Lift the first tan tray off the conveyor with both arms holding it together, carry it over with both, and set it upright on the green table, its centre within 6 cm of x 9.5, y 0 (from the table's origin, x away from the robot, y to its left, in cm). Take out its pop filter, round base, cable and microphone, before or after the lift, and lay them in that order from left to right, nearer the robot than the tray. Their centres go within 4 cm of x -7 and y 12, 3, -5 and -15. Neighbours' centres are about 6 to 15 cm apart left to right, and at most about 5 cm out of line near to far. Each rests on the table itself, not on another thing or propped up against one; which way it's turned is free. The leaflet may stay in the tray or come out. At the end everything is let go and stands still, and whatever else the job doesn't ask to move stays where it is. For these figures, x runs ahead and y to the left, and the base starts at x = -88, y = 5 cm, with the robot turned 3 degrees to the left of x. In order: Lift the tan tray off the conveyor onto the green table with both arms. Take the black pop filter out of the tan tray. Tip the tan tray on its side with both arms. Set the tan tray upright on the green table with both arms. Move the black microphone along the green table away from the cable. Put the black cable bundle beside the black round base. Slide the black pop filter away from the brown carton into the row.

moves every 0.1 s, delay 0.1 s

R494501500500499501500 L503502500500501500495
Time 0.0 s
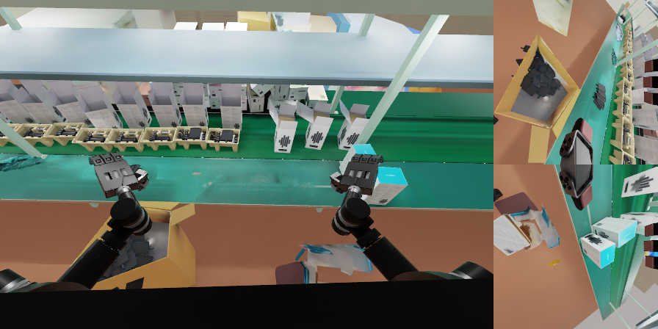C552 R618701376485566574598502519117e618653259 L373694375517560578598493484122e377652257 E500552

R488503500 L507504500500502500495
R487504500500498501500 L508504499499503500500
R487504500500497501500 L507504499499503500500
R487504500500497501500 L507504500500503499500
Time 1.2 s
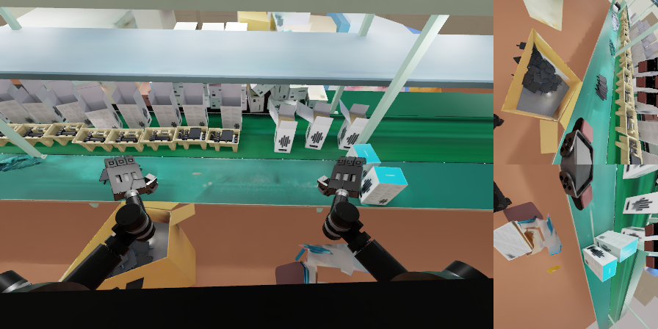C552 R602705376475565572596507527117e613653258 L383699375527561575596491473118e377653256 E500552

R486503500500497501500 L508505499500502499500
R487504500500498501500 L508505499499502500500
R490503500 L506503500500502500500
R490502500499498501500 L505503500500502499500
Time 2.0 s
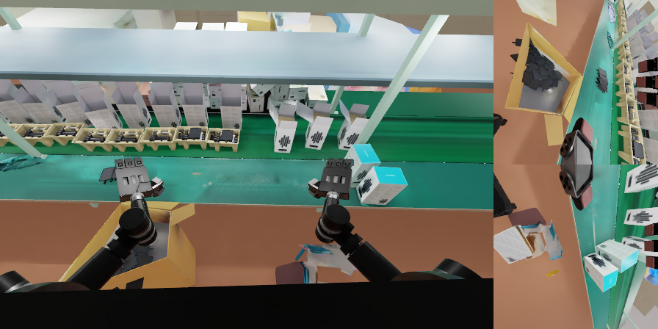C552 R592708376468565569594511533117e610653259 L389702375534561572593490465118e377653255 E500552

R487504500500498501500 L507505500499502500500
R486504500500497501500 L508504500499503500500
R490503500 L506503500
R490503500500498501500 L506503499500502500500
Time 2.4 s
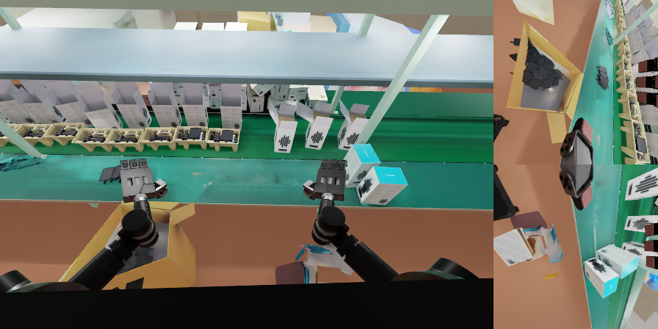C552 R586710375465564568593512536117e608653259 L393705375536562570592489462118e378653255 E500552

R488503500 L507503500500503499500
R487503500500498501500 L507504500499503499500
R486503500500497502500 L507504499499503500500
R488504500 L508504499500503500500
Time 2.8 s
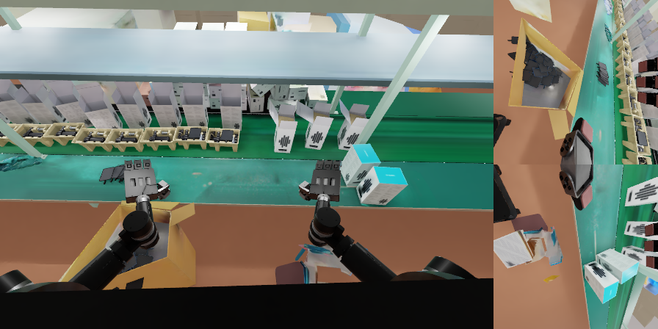C552 R581711375462563567591514539117e606653259 L396706375540562568590488458118e378653255 E500552

R488504500499498501500 L508505500
R486503500499497501500 L507505500499502500500
R490503500 L506502500499503500500
R490503500500498501500 L505502500500502500500
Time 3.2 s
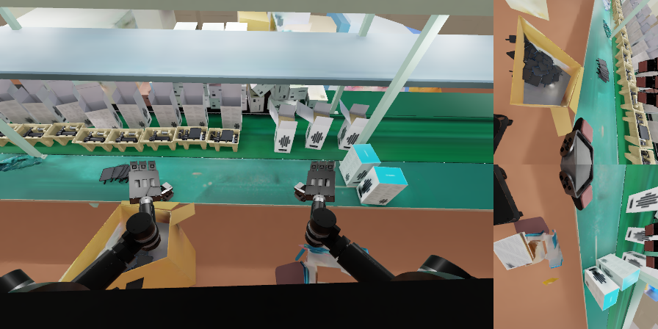C552 R575713375459563565590516541117e604653260 L399708375542562566588488455118e378653255 E500552

R488503500 L507504500500502500500
R487504499500498501500 L508505500500503500500
R486503500500497502500 L507504500500503500500
R488503500 L507504500499503500500
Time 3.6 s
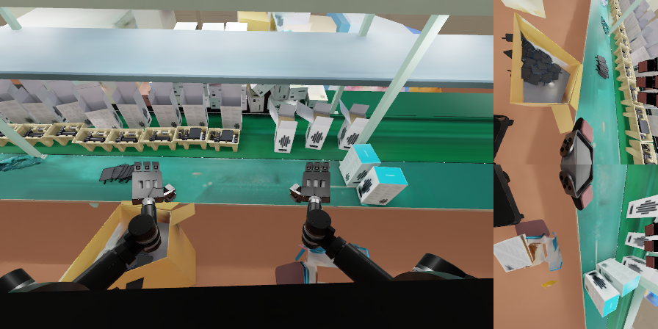C552 R570715375455563564588518544117e601653260 L402710375545562564587487451117e378653255 E500552

R487504500500498501500 L508504500499503499500
R486504500500497501500 L508504500
R491502500 L505503500500502500500
R490502500500499501500 L506502500
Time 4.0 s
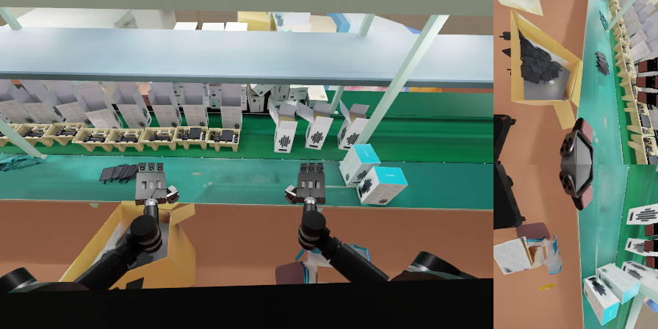C552 R565716375452562562586519547117e599652261 L406712375548563561584486448118e378653255 E500552

R487504500500498502500 L506503500500502500500
R487504500500497501500 L508504500500503500500
R488503500500498501500 L507504500499503500500
R487503500499498501500 L508504500499503500500
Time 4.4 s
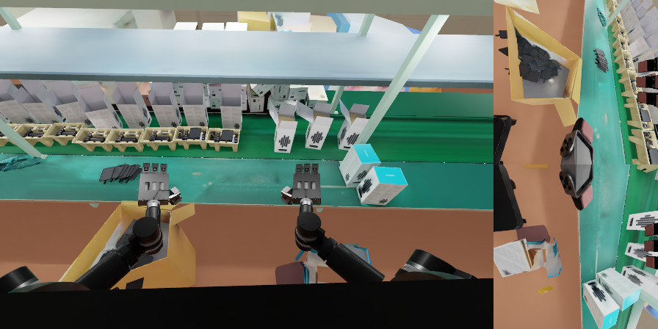C552 R560718375449561561585521549117e597652262 L408714375550563560583486446118e379653255 E500552

R487504499499498501500 L508504500500503500500
R487504499500498502500 L507504500500503500500
R490502500 L505503500
R490502500500498500500 L506503500500502500500
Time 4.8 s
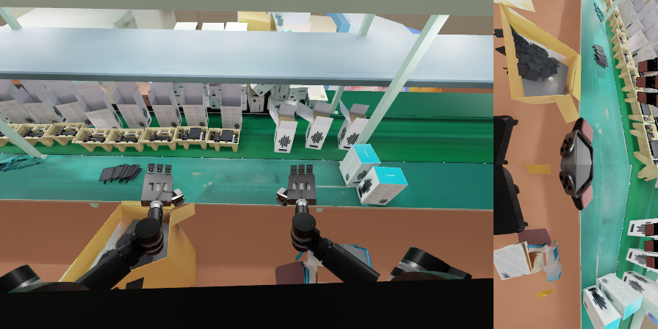C552 R554720374446560559582523552117e594651263 L412716375553563557580485442118e379653256 E500552

R487503500500498501500 L508503500499503500500
R487504500500498501500 L507504500499503500500
R487504500500497501500 L507504500
R487503500 L507504500500502500500
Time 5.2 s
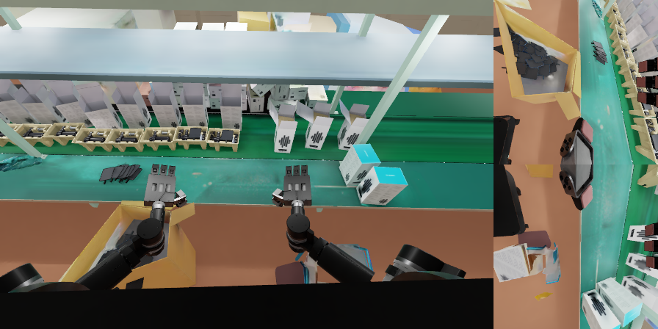C552 R549721374444560558581524554117e592651264 L415717375555563554578484439117e379653256 E500552

R487503500500498501500 L508504500500503499500
R487503500500497502500 L508504500500503500500
R491503500 L506503500
R490503500500499500500 L506502500499502500500
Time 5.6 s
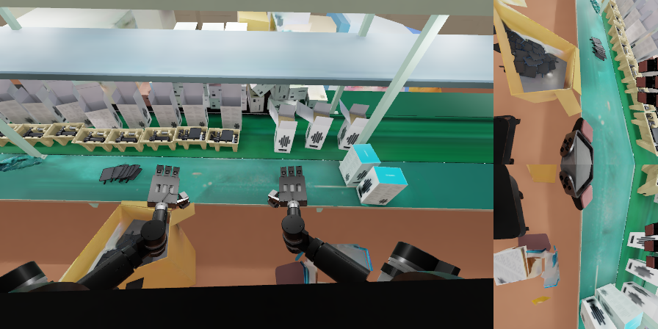C552 R543723374440558555578526557117e589649265 L419720374558563552575484436117e380653257 E500552

R487503500500498501500 L507503500499503499500
R487503500499497501500 L507504501500503499500
R488503500499498501500 L507504500
R487503500500498502500 L508504500500502500500e507501498
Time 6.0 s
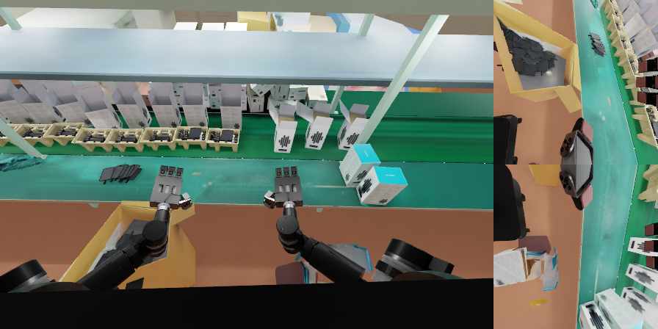C552 R538724374438558553576528559117e586648266 L422721374560563549572483433117e381653258 E500552

R486504500 L508504500499503500500
R487504500500498501500e485495500 L507504499499503500500
R490502500 L506503500
R491503499500498500500 L505503501500502500500
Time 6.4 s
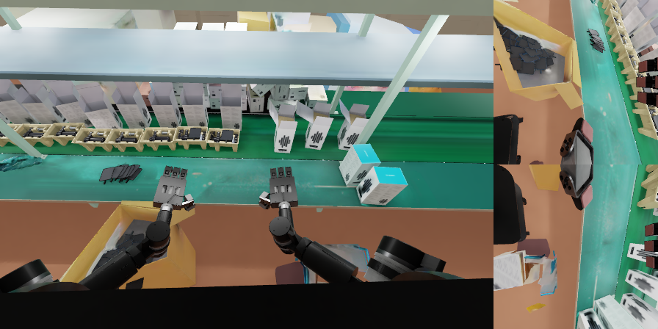C552 R532726374435556551573529561117e580646268 L425723374562563546570482431117e382653258 E500552

R487503500500497501500 L507503500500503500500
R487503500 L507504500500503500500e506500498
R487503500500498501500 L508504500499503500500e508500498
R486503500 L508505499499502500500
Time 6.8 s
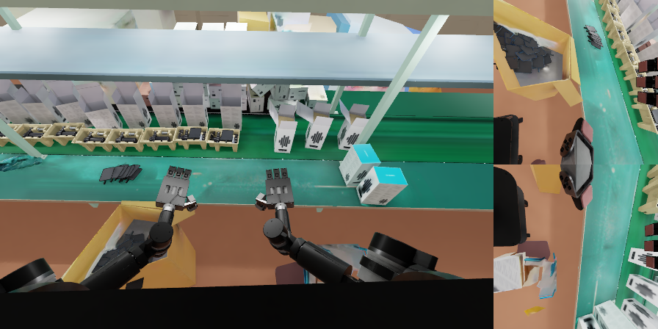C552 R527727374433555549571531563117e575644269 L428725375564563543566482428118e384653259 E500552

R487503500500498501500 L508504500500502499500
R486502500500497501500 L507503500500503500500
R490502500e480488502 L505503500
R489501501500498500500e491498502 L506503501500502500500
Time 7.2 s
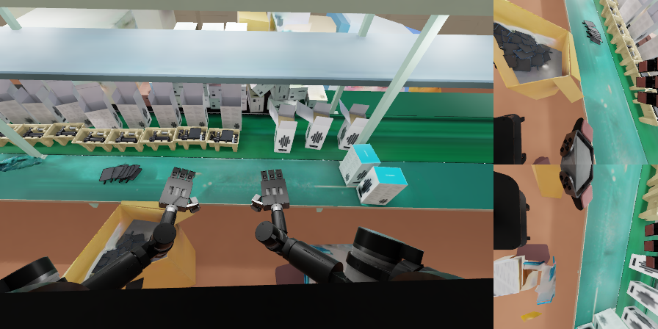C552 R522729373430554547569533565117e568640270 L431727374566563540564481426118e385653259 E500552

R487502501500497500500 L508503501499503500500
R488506500500498501500 L507506500499503500500e503511494
R487505500500498502500 L507505500500503499500e503512494
R487505500 L507507499
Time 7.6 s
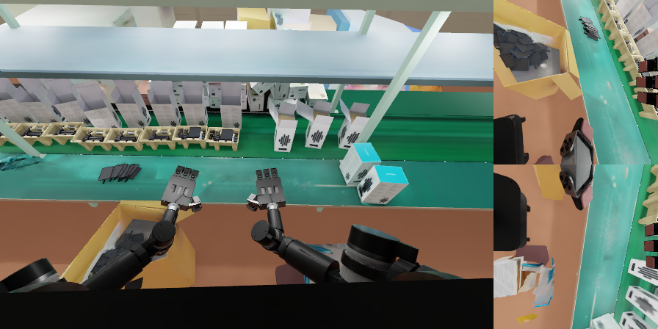C552 R516728373428553544566533568117e565638271 L435726375568563537560480423118e386653259 E500552

R488505500500498501500 L507506500500502500500
R487506500500497502500 L508506499499503500500
R491504500 L506504500
R490504500500498501500 L506505500500502499500
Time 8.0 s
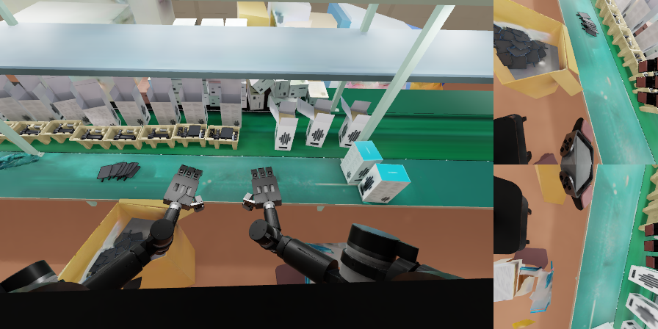C552 R512724373425552541563535570117e566636271 L440722373569564534558479421118e388652257 E500552

R487504501 L507505500500503499500
R487506500500498501500 L506506500500503500500
R487505500 L507506500499503500500
R487505500500498501500 L508505500
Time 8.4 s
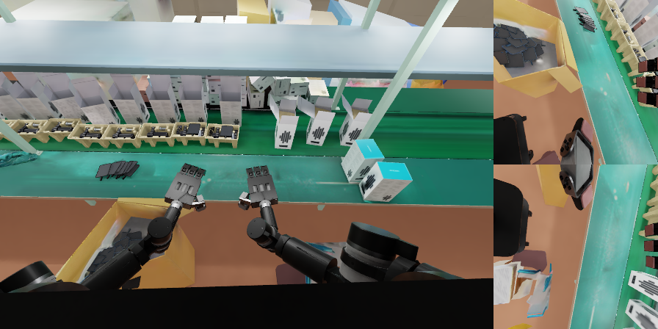C552 R508723375423551539560536572117e568638274 L444722376571563531554479419118e389654259 E500552

R487505500499497502500e495511497 L508506500500502499500
R488505500e495510496 L508506499500503499500
R491507499499500502500 L505504500
R491505500500498502500 L505505500499502499500
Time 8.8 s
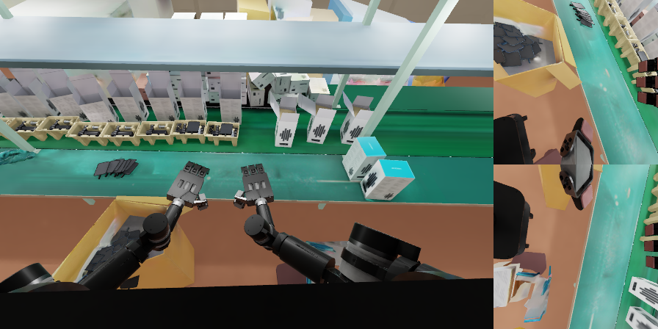C552 R500718375422550537558537572117e562634274 L445716377573563527550478416117e385651261 E500552

R491504500 L505504500
R491502501501499500500e497510497 L504503500500501500500
R492504500e496509496 L505505500500501499500
R494505498499499501500 L503504500500502500500
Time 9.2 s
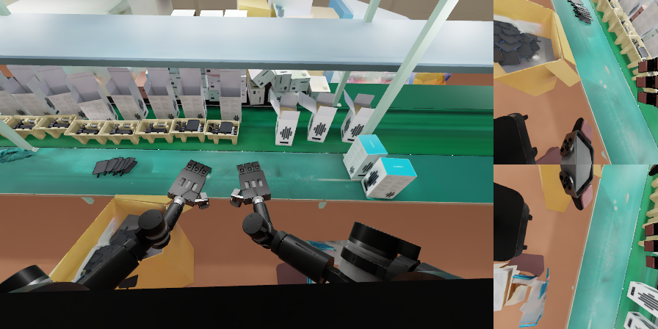C552 R502715374420549535555537574117e569634273 L453714375573563526549477416117e392652257 E500552

R494503499 L503503500
R495502500 L503502500
R495501501501499500500 L503502500500501500500
R495503500 L503503500e498502502
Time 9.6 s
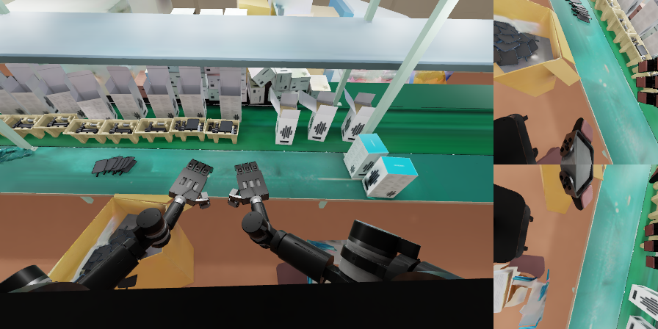C553 R494718370419548533554539575117e564638271 L448717371574563525548477415117e387655254 E500552

R496502501500499501500 L502502500500501500500
R496502501 L502502500
R497501500 L501502501
R497501500 L501502501500501500500
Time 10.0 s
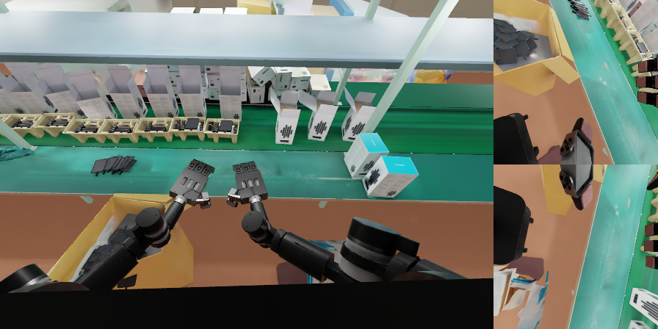C553 R492717370418547532552539576117e565638273 L449717371574563524547477415117e386655254 E500552

R497502500e499502499 L502502500
R497501501500499500500e498503497
R497502500 L501501500
R499502499 L501501500
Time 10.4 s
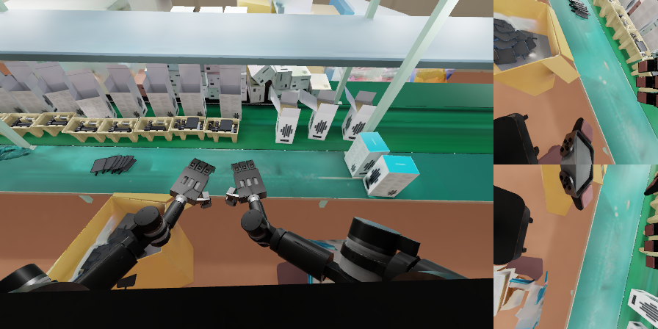C553 R491718369417547531551539576117e566640272 L451718369574563523546477414117e387657252 E500552

R498502500 L501502500499501499500
R497502501 L501501500
R497502500 L501501501
R498501500500499500500
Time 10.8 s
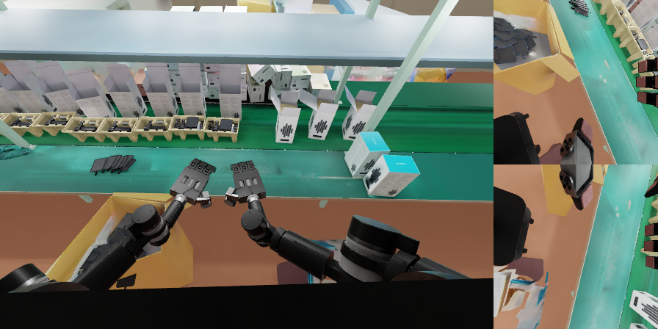C553 R491718368417547531551540576117e566640273 L452717369575562522545476414117e387657252 E500552

R498502500 L501502501
R499501501e495501495
R497501500 L501501500500501500500
R498502499
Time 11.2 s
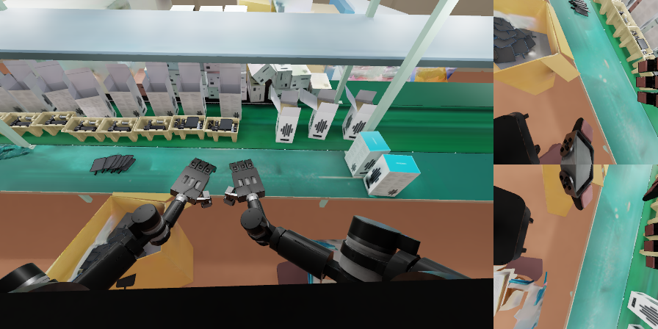C552 R492708373417547530550539577117e568630276 L454708374575562522545476414117e388648257 E500552

hold
hold
hold
hold
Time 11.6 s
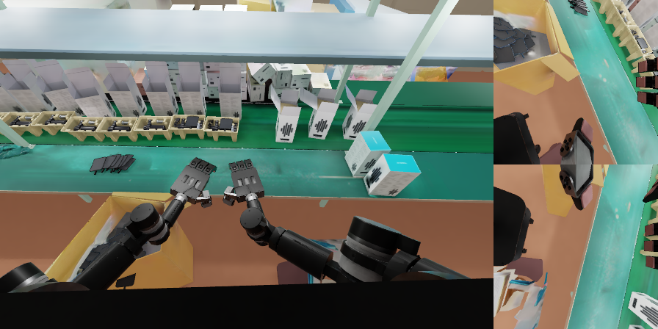C552 R491707373417547530550540577117e568630276 L454707374575562521544476414117e388648258 E500552

B505500500
B510501499
B515502499
B518502499
B520503500
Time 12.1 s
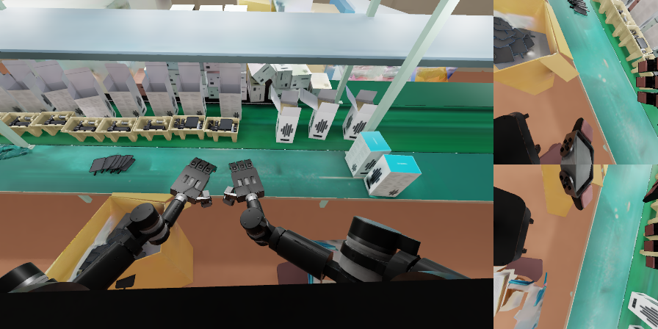C552 R491707373417547530550540577117e568630277 L454707374575562521544476414117e388648258 E500552

B521503500
B521504500
B521504499
B521504499
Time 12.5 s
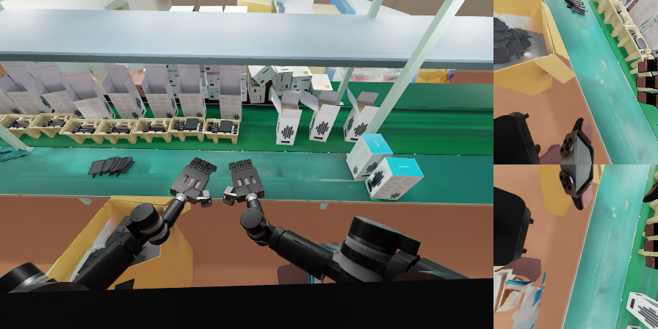C552 R491711372417547531551540576117e566634275 L454711373575562521544476413117e386652257 E500552

B521504499
B521504500
B521504499
B521504499
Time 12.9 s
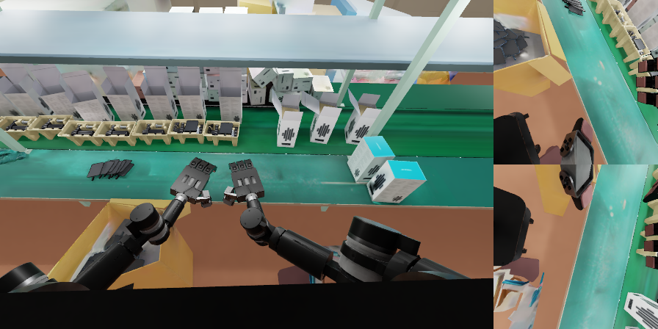C552 R489711369417547530551540577117e565634273 L452711371575562521544476414117e385652255 E500552

B521505499
B521505499
B521505499
B521504499
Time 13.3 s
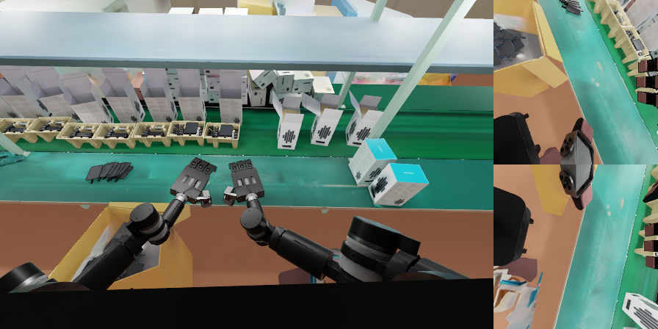C552 R488711371417547530551540577117e565634274 L452711372575562521544476414117e385651257 E500552

B521504499
B521504500
B521504499
B521504499
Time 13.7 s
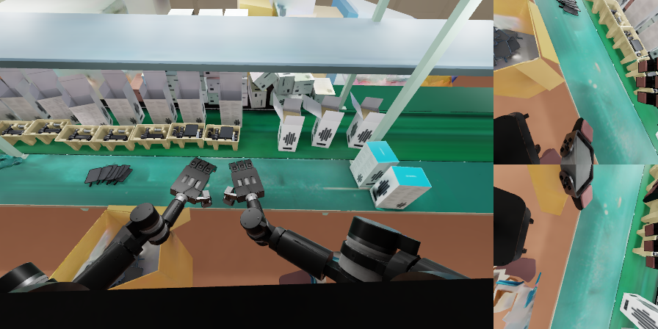C552 R488710368417547530550540577117e564633271 L451710369575562521544476414117e384651253 E500552

B521504499
B521504499
B521504499
B521505499
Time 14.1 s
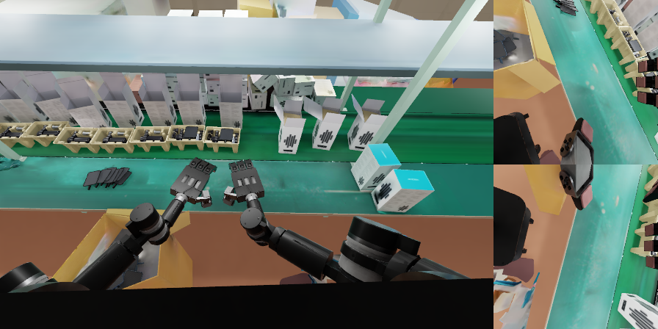C552 R488708372417547531551540576117e564631275 L451708374575562521544476413117e384649258 E500552

B521505499
B521505499
B521504500
B521504500
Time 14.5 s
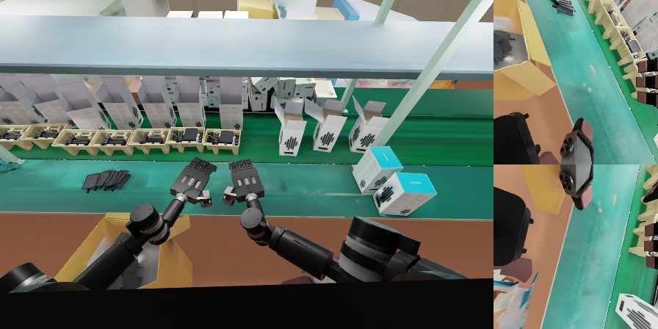C552 R489709372417547530551540577117e565632276 L452709373575562521544476414117e385650257 E500552

B521504499
B521504499
B521504499
B521504499
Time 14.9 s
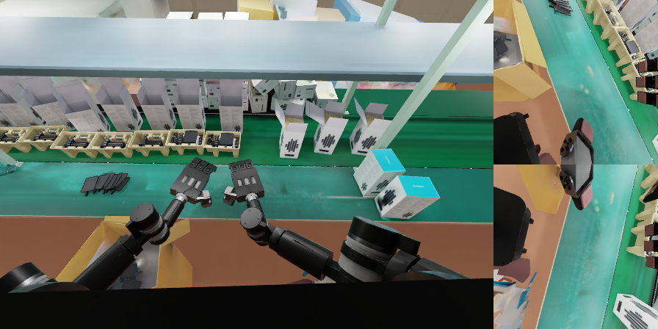C552 R492713376417547530550540577117e568636279 L455713377575562521544476414117e388654261 E500552

B521504499
B521505499
B522505499
B522505499
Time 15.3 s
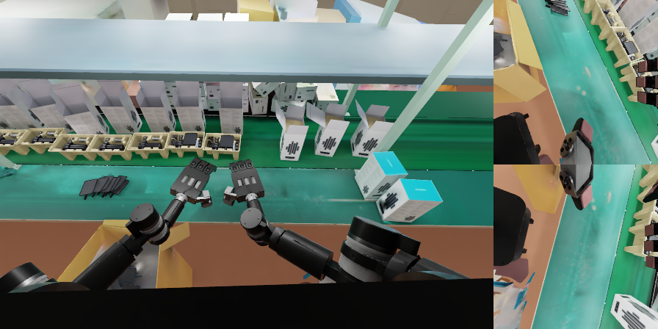C552 R489711372417547530550540577117e566634276 L452711373575562521544476414117e386652257 E500552

B522504499
B521504500
B521504499
B521504499
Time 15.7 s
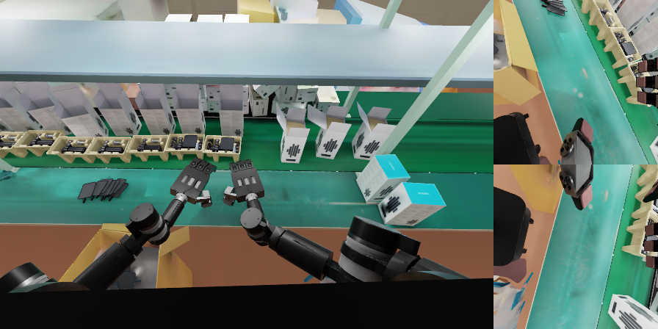C551 R487707375417547530550540577117e564629279 L450706376575562522545476414117e384647259 E500552

B521504499
B521504499
B521504499
B521505499
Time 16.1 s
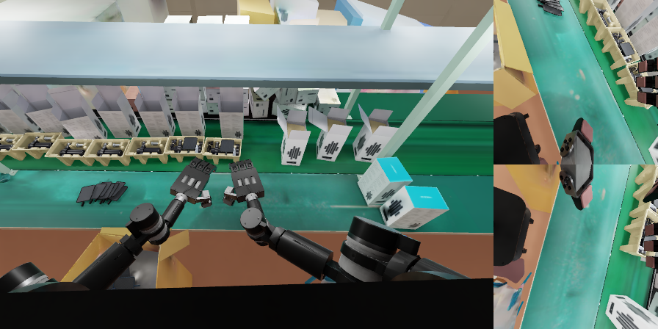C552 R486713375417547531551540576117e562636277 L450713376576562520543476413117e382653261 E500552

B521505499
B521505499
B521504499
B521504500
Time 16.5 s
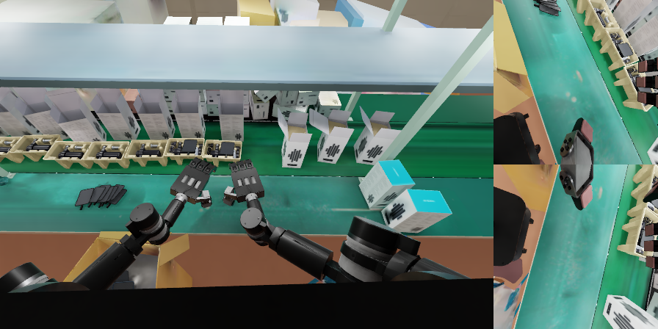C552 R486710375417547530551540576117e562633278 L449710376575562521544476413117e382651261 E500552

B521504499
B521504499
B521504499
B521504499
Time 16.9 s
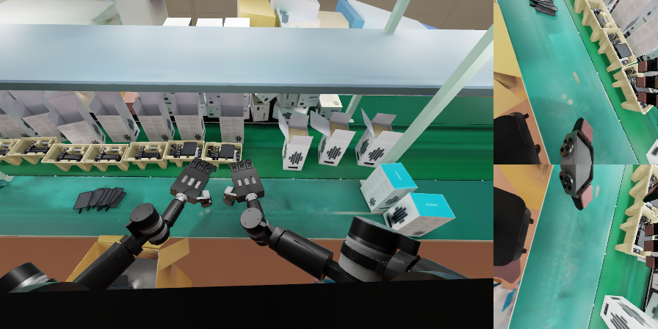C552 R491711371417547529550540577117e568634275 L454711371575562522545476414117e388652255 E500552

B521505499
B521505500
B521505499
B521504499
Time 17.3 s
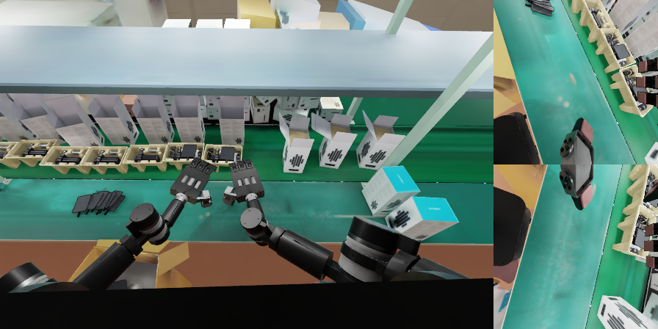C552 R492711371417547530551540576117e568634274 L455711372575562521544476413117e388652256 E500552

B521504499
B521504499
B521504499
B521504499
